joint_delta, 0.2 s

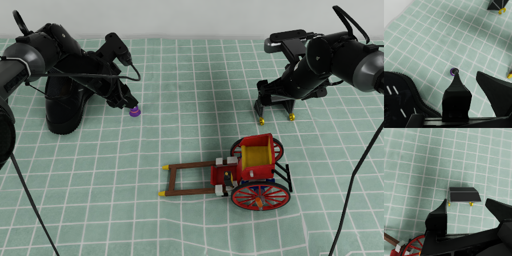R joints 14 119 -100 0 47 5, 510 -165 80, 42 7 -90, 19 -98 1, 96. L joints -2 125 -104 -33 57 70, 510 192 82, 28 -44 -85, -84 -55 1, 39. Camera 12 52 577, 63 -1 -77, -1 -100 1

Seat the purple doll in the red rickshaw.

R500500500500500500501 L512511492506492492499
